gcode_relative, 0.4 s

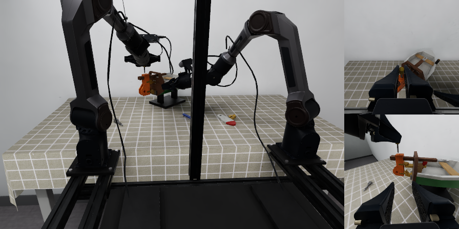R 376 70 136, 55 78 -29, 81 -58 -1, 40. L 430 169 223, 92 -4 -40, -4 -100 1, 11. Camera -560 126 375, 92 -8 -37, -8 -100 0

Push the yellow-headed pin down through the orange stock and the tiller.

T1 G91 G1 X0.0 Y0.0 Z0.0 A0.0 B0.0 C0.0 S40.5
T2 G91 G1 X1.5 Y-0.9 Z-11.0 A0.5 B0.1 C0.0 S0.0
